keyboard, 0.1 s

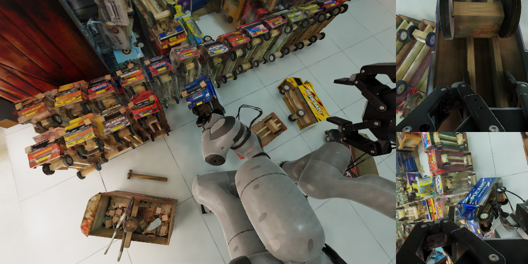R 301 260 154, -6 75 66, 20 65 -73, 75. L 107 717 339, 4 58 81, -87 41 -26, 43. Camera 931, 7 95 30, 100 -7 0

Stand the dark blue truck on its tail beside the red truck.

L> a26 f6 s8 k3 q2 j5 x40
